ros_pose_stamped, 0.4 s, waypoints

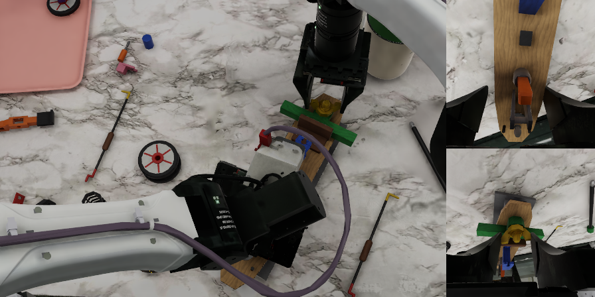R 362 -118 90, -1 -9 -100, -20 -98 9, 48. L 170 -11 42, 46 -22 -86, -37 -93 4, 87. Camera 1 -1 697, 41 6 -91, 4 -100 -5
right_pose: {position: {x: 0.3616, y: -0.1183, z: 0.0899}, orientation: {x: 0.994, y: -0.100, z: -0.001, w: 0.045}}
right_gripper: {position: 0.0477}
left_pose: {position: {x: 0.1696, y: -0.0109, z: 0.0424}, orientation: {x: 0.947, y: -0.179, z: 0.256, w: 0.068}}
left_gripper: {position: 0.0868}

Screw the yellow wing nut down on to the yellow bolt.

right_gripper: {position: 0.0224}
left_pose: {position: {x: 0.1698, y: -0.0175, z: 0.0426}, orientation: {x: 0.937, y: -0.220, z: 0.263, w: 0.071}}
left_gripper: {position: 0.0856}
